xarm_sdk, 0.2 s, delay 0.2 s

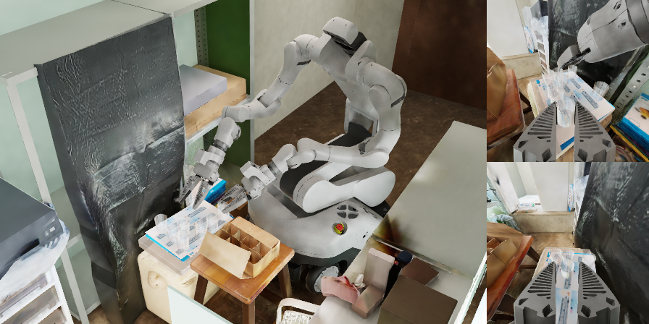R 626 -110 59, 74 25 -63, 32 -95 0, 57. L 495 -68 7, 81 -22 -55, -26 -97 1, 44. Camera 1290 1246 1272, -46 -68 -56, -83 56 0
right.set_servo_cartesian([626.5, -110.0, 58.6, -179.6, -51.3, 18.5])
right.set_gripper_position(407)
left.set_servo_cartesian([495.2, -68.0, 7.5, 179.1, -56.8, -14.2])
left.set_gripper_position(311)

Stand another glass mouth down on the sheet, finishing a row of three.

right.set_servo_cartesian([625.5, -110.6, 56.8, -179.7, -51.2, 18.6])
right.set_gripper_position(411)
left.set_servo_cartesian([495.3, -68.1, 3.1, 179.0, -56.8, -14.2])
left.set_gripper_position(222)
